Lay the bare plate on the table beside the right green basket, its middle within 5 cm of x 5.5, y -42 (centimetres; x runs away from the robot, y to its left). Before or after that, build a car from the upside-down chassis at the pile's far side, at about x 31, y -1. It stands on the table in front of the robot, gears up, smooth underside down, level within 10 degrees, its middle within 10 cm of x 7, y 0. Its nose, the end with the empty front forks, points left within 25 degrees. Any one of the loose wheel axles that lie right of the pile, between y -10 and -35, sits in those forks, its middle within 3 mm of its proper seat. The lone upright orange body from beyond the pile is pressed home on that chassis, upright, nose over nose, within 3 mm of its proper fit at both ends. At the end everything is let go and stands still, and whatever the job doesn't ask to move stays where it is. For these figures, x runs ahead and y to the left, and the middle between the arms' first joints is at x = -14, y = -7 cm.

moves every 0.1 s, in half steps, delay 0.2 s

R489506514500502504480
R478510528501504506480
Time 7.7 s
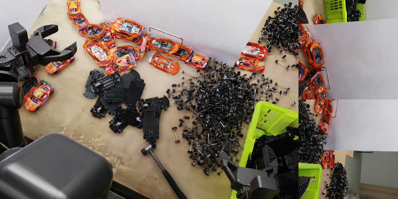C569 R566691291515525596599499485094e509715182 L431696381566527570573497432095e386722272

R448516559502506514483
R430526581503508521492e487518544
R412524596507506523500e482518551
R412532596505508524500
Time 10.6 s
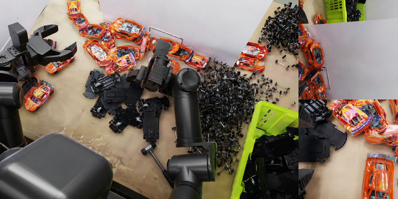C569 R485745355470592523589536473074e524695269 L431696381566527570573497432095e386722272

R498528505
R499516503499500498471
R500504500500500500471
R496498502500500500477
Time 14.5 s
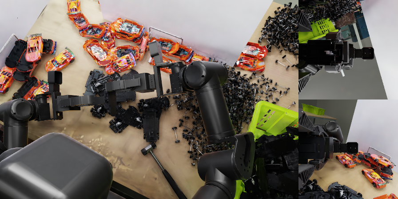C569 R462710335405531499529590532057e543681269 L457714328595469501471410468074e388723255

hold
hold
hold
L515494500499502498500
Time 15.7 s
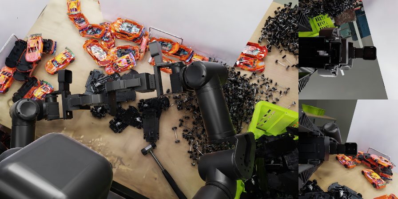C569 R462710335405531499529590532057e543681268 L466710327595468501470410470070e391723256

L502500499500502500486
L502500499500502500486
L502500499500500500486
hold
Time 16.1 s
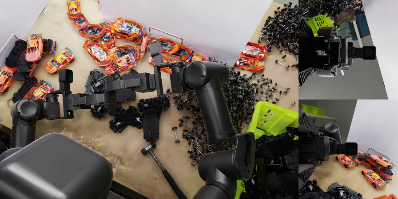C569 R462710335405531499529590532057e543681268 L467710328595468501470410469054e391723256

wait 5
R500500500500500500518
R500500500500500500518
R500500500500500500514
R500500500500500500506
hold
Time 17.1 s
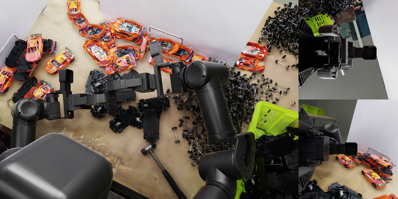C569 R462710335405531499529590532071e543681268 L467710327595468501469410469054e391723256

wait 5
R518494500
R538488500
R563504488514488491491 L497504495507506506490
R577522475525476484491e554446484 L496506491515512513490e428490531
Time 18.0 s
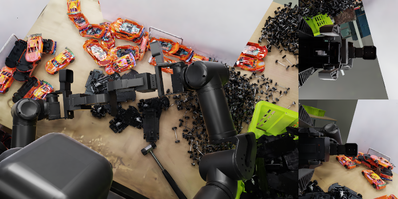C569 R464709335405530499528591532074e545680268 L467710327595468501469410469054e390723257

R575540456539462475493e559446475 L493512481531522528490e393478559
R574562446547454467500 L492526468543532540490
R569566439547450469500 L490522465549536543490
R570562441546450472500 L493518466551536543490
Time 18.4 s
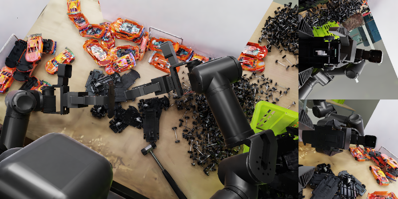C569 R479715330411544489530577557066e554672264 L465713325598483486479412458054e377720264

R575562443546452472500 L491518467551538543490e424438597
R576560445546452472500 L489520468549538543490e436428603
R580558445546452472500 L487522468552536544490
R583558446546452472500e538502425 L488524466552538544490
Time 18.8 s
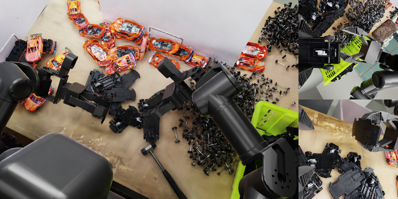C569 R495728320429568480517544588066e564668253 L463718319590523463491427432054e361710283

R583552450543456473500e532504423 L487526462552538544490
R573548453538460478500 L482532462552538544490
R554534468526472485500 L483534459548536542490e524434595
R531524477514484491500 L483536459545534539490e531406605
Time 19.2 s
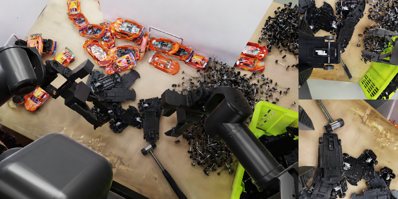C569 R513739310452587487490509599066e571667240 L460724312564565459490454412054e357696302

R513510490506492495500 L479536465541530536490
R504504494 L477538475538528535490
L478538477538526535490e588414585
L477538475538526533490
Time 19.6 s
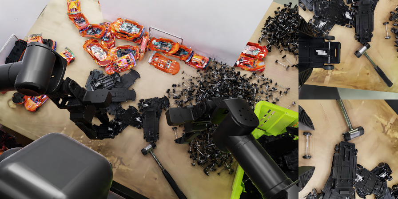C569 R519743307458591491480501598066e574666233 L457732303536589472479478405054e365680321

L477552475538526535490e623430560
L476568472539528537490e645426549
L476572487525518526490e593464525
L481568502508506512490
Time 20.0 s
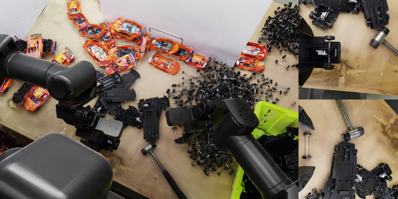C569 R519743307459591491480501598066e574666233 L454741296513599491465496406054e383669333

L494548505
L493536494e504498500
L497518499e506484504
L497502504
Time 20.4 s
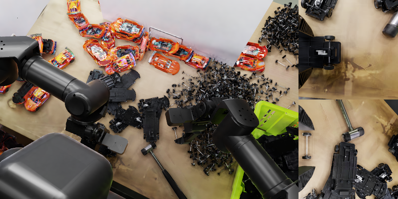C569 R519743307459591491479501598066e574666233 L452753295505600498461500408054e393668335

hold
hold
hold
R503514496500502500500 L498500501500500500520
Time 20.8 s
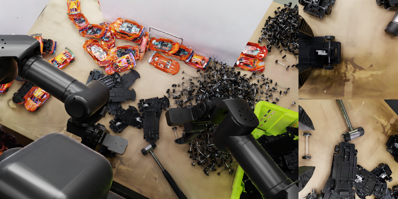C569 R519743307459591491479501598066e574666233 L452754296505600498461500408054e394666336

R506528493501504502500 L498500501500500500520
R505538491 L500500500500500500515e509476505
R506542493 L501500502500500500506e511468508
R503536496 L498488505
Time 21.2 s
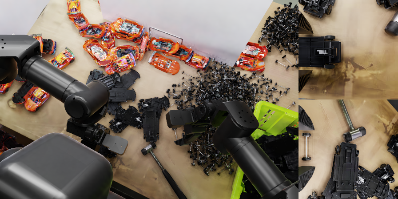C569 R519746306458590492480500598066e574667233 L452754295505600497461499408068e394665336

R500530500 L498476501
R498516501500502500480 L503458501
R498506501500502500480 L504448503e508434507
R498502501500500500484 L504456505e508436507
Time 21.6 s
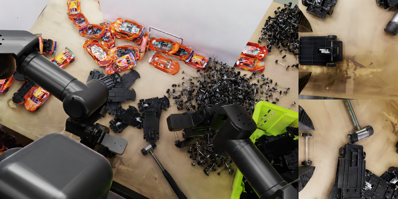C569 R520753305458590492481500598064e573669233 L451751295504600497460499408072e395660337

R498502501500500500489 L501470506
R498502501500500500489 L498486501
R498502501500500500489 L499496498
hold
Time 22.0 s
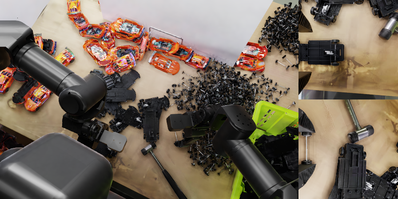C569 R520753305458590492481500598057e573669233 L451743296505600498460500408072e395652338

hold
hold
R500482500 L497490512501490497494
R500462500 L492480526501480497494
R477440502502512499490 L483460559503458492500
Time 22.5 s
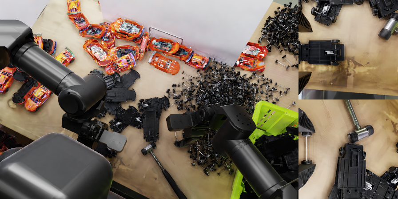C569 R520753305458590491481501598057e573669233 L451742296505600498461500408071e393650338

R453430504503526501490 L477442583503442488500
R406438498504540503490 L481440597504434485500
R386454496503550501490 L489446595504432485500
R415472489501530502490 L494470558503460492500
